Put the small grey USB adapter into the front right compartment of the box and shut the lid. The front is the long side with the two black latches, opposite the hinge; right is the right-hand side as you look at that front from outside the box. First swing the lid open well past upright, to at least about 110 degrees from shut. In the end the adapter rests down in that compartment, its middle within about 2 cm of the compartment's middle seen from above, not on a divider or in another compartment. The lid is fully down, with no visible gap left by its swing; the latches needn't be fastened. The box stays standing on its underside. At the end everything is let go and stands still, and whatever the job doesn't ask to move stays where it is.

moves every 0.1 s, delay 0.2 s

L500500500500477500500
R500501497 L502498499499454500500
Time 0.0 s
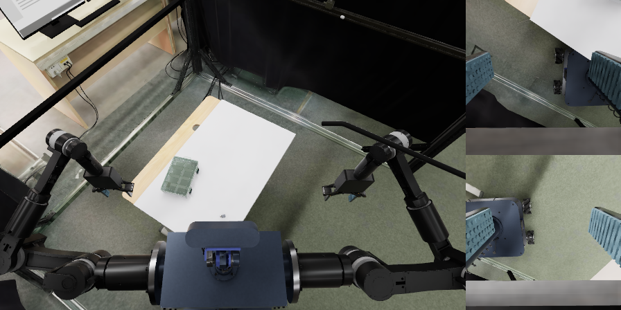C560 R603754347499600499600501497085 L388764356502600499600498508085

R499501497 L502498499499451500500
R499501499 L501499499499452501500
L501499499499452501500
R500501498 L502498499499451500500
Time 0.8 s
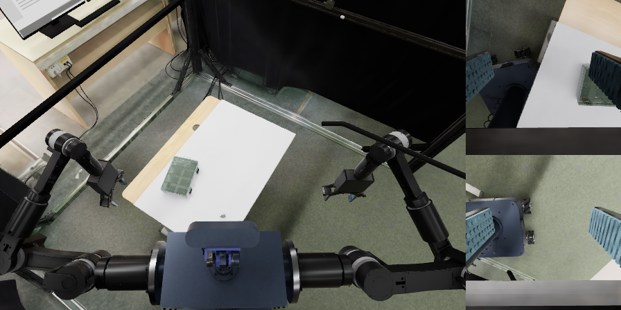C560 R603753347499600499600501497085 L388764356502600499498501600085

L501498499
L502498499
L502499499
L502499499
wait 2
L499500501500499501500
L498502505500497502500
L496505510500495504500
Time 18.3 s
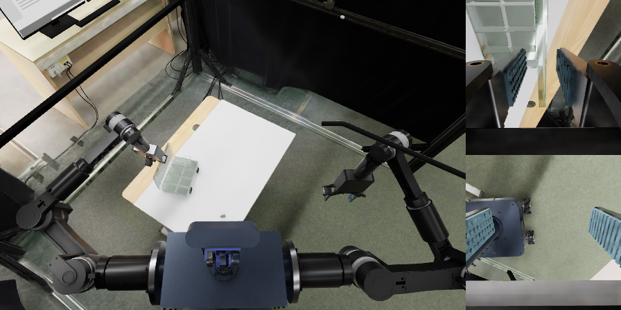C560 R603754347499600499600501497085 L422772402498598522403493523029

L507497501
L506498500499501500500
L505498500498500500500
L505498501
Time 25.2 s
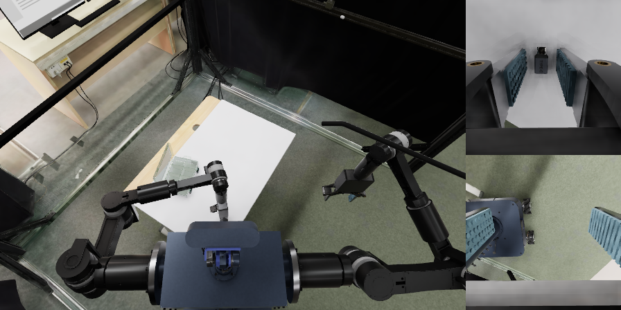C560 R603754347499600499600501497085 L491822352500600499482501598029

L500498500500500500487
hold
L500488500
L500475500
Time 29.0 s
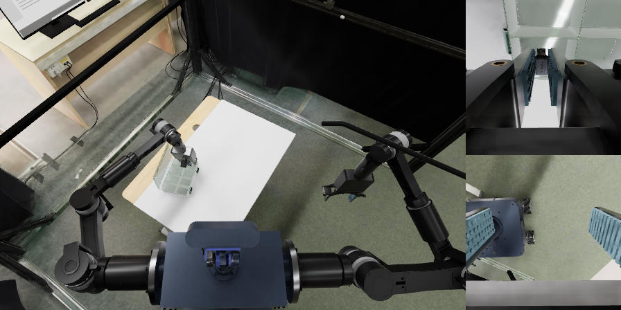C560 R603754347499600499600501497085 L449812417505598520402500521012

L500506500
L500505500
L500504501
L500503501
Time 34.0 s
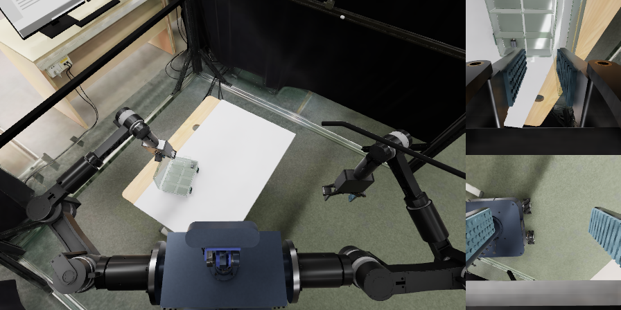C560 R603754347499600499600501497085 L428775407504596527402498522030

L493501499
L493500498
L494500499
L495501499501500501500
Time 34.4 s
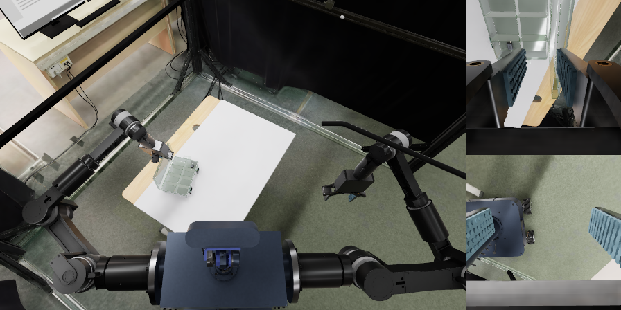C560 R603754347499600499600501497085 L425775406504596528402498522030

L496501499
L496500499
L496500499
L496500500
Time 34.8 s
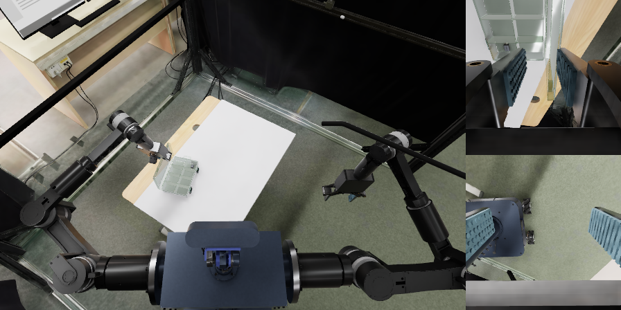C560 R603754347499600499600501497085 L423775406503596528403497522030

L497500500
L497500499
L497501499
L498500500
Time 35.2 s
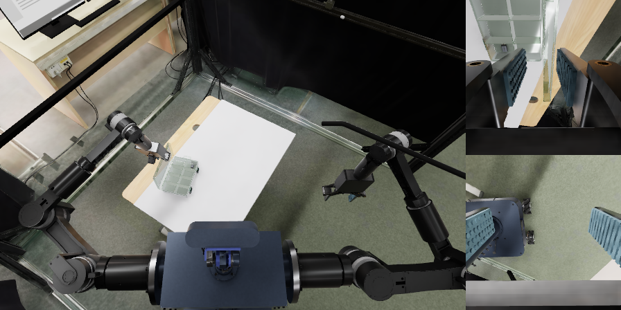C560 R603754347499600499600501497085 L422775406503596528402497522030

L498500500
L498500499
L498500499
L497500500
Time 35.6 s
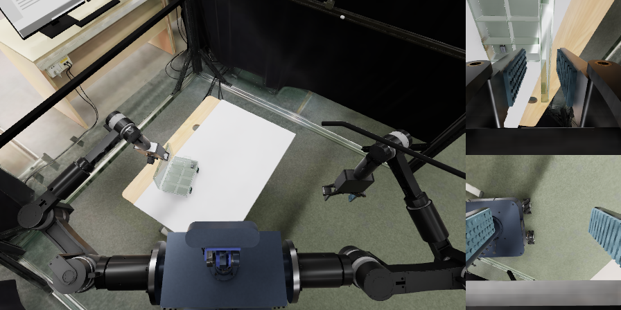C560 R603754347499600499600501497085 L421775405503596528402497522030

L497500500
L498501500
L498501499
L498500499
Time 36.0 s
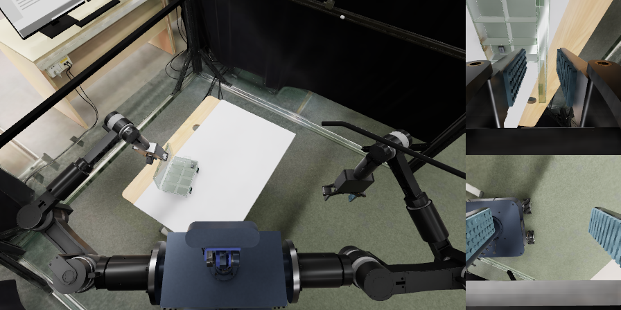C560 R603754347499600499600501497085 L420775405503596528402497522030

hold
hold
hold
hold
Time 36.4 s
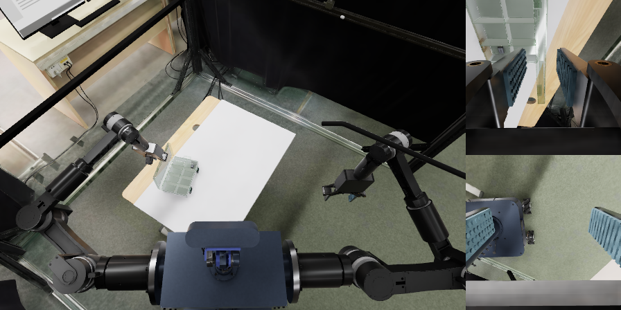C560 R603754347499600499600501497085 L419776405503596529403496522030

L501506500501501501500
L502512499
L502511499
L501510500500499501500
L502512500501499502500
L502511499
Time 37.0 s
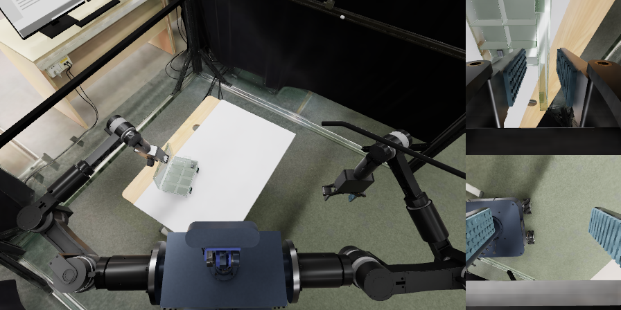C560 R603754347499600499600501497085 L420781405501596530403494522030

L506506498501501505500
L511503497502500510500
L511502498502500508500
L510502498502501508500
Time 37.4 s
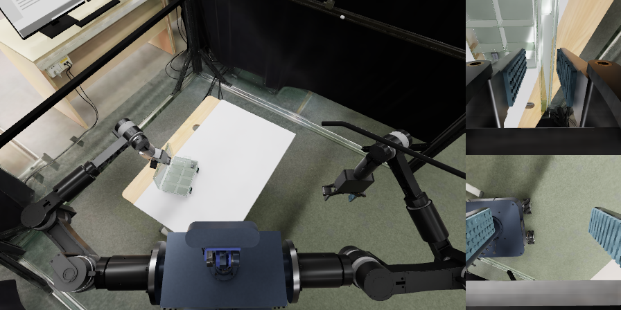C560 R603754347499600499600501497085 L423783404494595531403486522030

L511503497502501510500
L511503497501501507500
L510503498502500507500
L511504498503500510500
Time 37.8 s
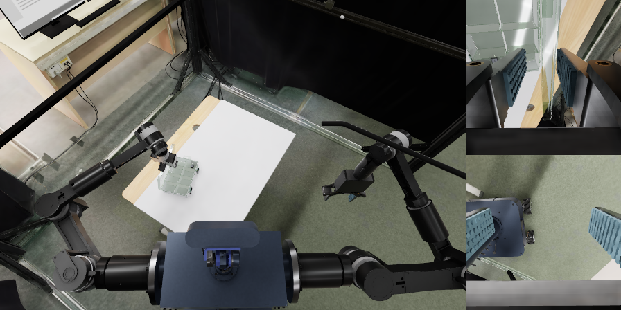C560 R603754347499600499600501497085 L427784404481592534406473522030

L510504497502501507500
L509505497501500507500
L510505498502500510500
L510504497502501507500
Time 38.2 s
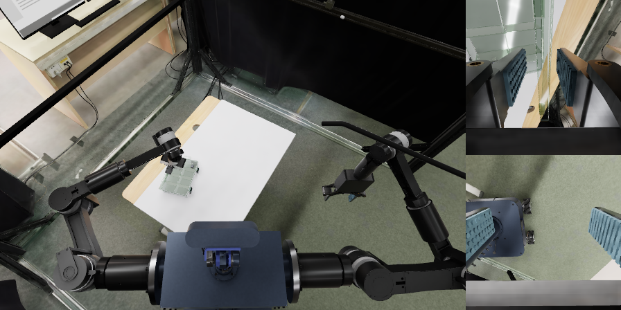C560 R603754347499600499600501497085 L431786403469588537411460521030

L510503497502500509500
L511502498503500514500
L512502497503501510500
L511503496502501507500
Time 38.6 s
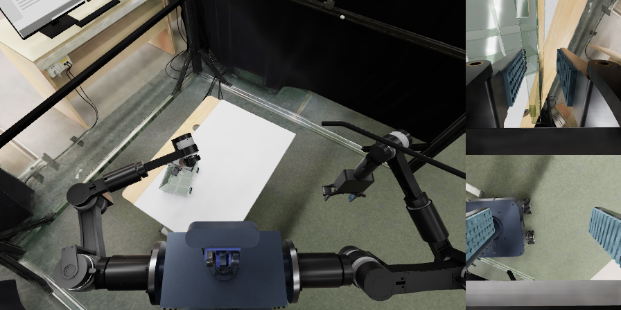C560 R603754347499600499600501497085 L435788401456581540418446520030

L510504497502500509500
L513506496502500510500
L513507496502500507500
L512508497501500504500
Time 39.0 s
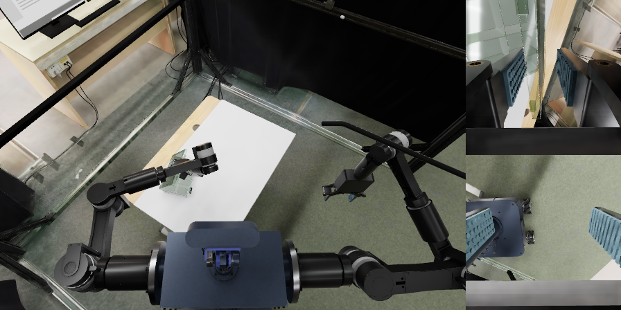C560 R603754347499600499600501497085 L439789401447574542425436518030

L511509497501500504500
L509508497501500503500
L509508497500501503500
L509509498501501504500
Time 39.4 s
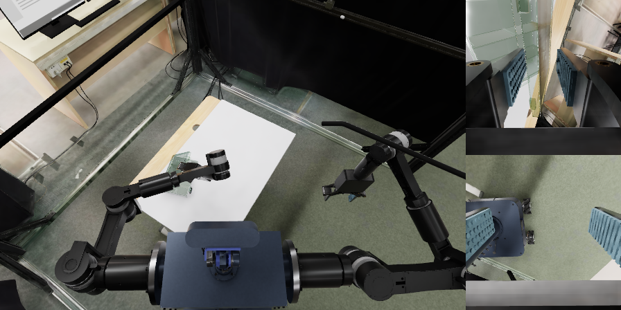C560 R603754347499600499600501497085 L443793399443570543429431517030

L510511497501500504500
L509510497501500503500
L508510497501500503500
L507511498
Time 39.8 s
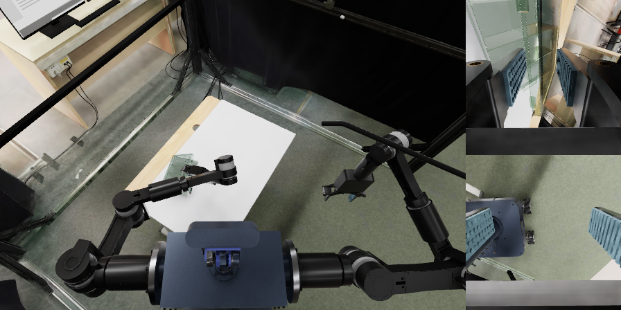C560 R603754347499600499600501497085 L447797399439566544433427516030

L507512498500500502500
L506511498
L506511498500500501500
L505513499501500502500
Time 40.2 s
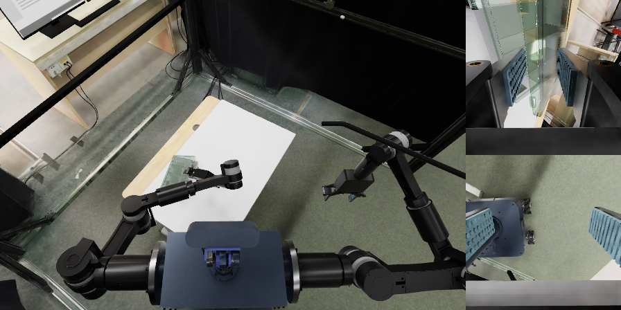C560 R603754347499600499600501497085 L449801398437564544435425515030

L505513498
L505512498500500502500
L508507498500500500500
L511502496499500497500
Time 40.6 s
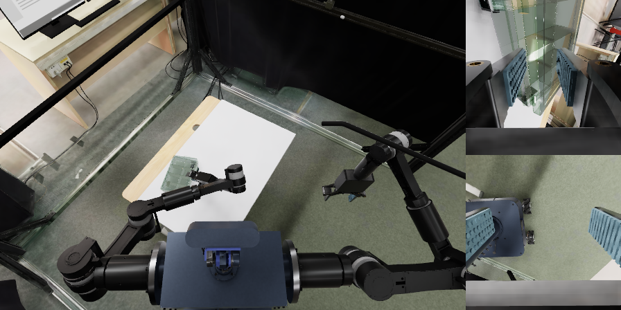C560 R603754347499600499600501497085 L451807398435561544438423515030

L511494497499500495500
L512488498499500494500
L506474499498500492500
L500462500498500490500
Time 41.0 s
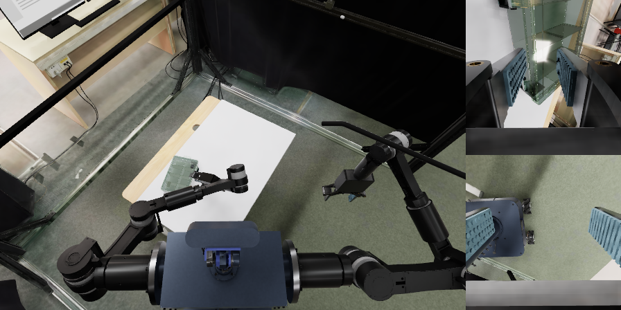C560 R603754347499600499600501497085 L456803396441568544431429516030

L497476502499500495500
L497494502
hold
hold
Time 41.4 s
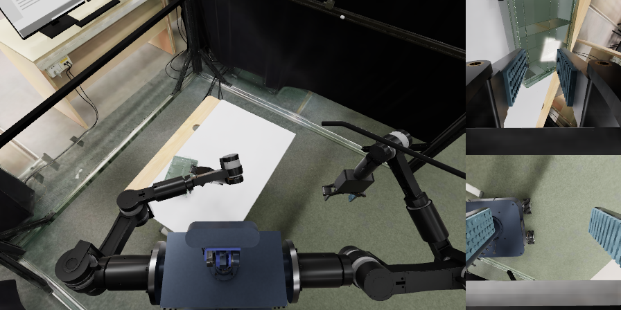C560 R603754347499600499600501497085 L455795397445572543427434517030

hold
hold
hold
hold
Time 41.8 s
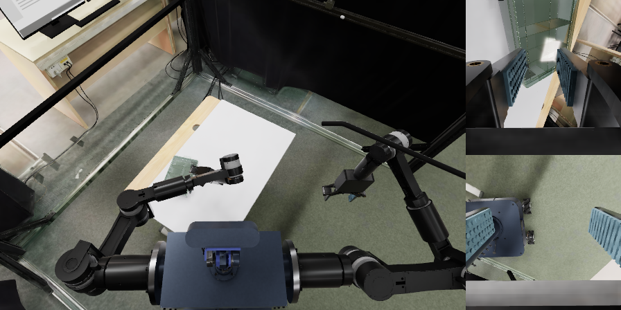C560 R603754347499600499600501497085 L456795397445572543427434517030

hold
hold
hold
hold
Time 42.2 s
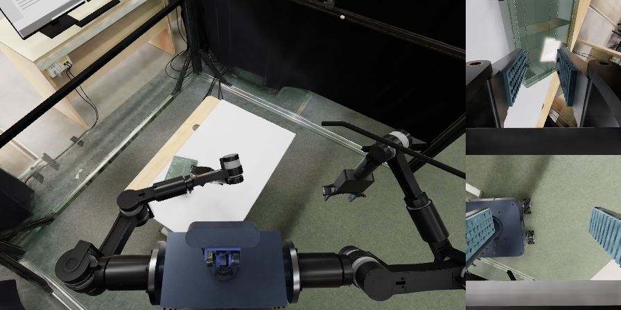C560 R603754347499600499600501497085 L456795397445572543427434517030

hold
hold
hold
hold
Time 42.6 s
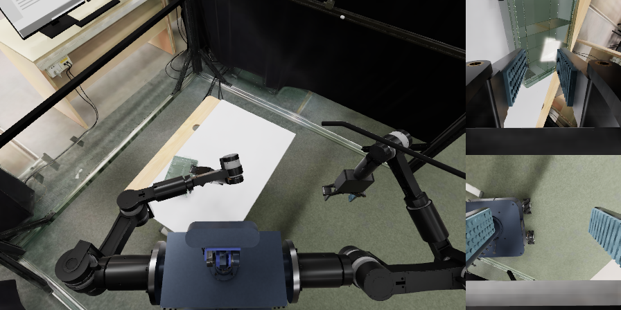C560 R603754347499600499600501497085 L456795397445572543427434517030

done
